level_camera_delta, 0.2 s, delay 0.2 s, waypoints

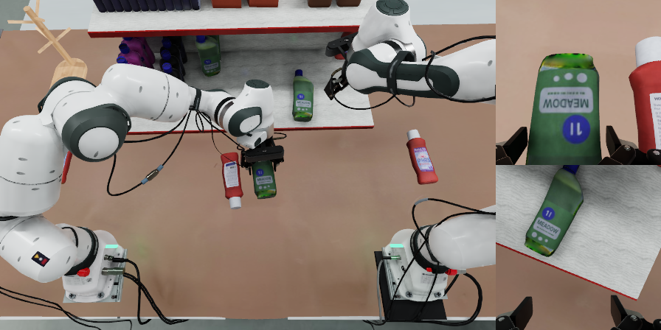R 308 829 579, -1 100 5, 91 -1 42, 88. L 49 1018 369, 6 90 -44, -99 -1 -14, 88. Camera 1044, 0 93 36, 100 0 0

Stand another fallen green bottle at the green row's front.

R478516514508514499499 L502508498499500500501
